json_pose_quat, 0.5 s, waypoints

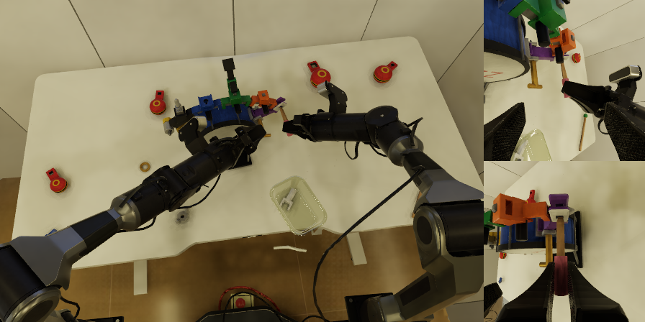R 407 -154 157, 41 68 -61, 10 -69 -72, 12. L 354 -49 212, 62 -67 -41, -6 -56 83, 80. Camera -7 -15 868, 43 -3 -90, -7 -100 -1
{"right": {"position": [0.407, -0.154, 0.157], "rotation": [0.391, -0.895, 0.036, -0.211], "gripper": 0.012}, "left": {"position": [0.354, -0.049, 0.212], "rotation": [0.453, 0.829, 0.127, 0.302], "gripper": 0.080}}

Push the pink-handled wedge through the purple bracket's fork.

{"right": {"position": [0.415, -0.153, 0.157], "rotation": [0.392, -0.895, 0.033, -0.209], "gripper": 0.000}, "left": {"rotation": [0.453, 0.829, 0.127, 0.301]}}
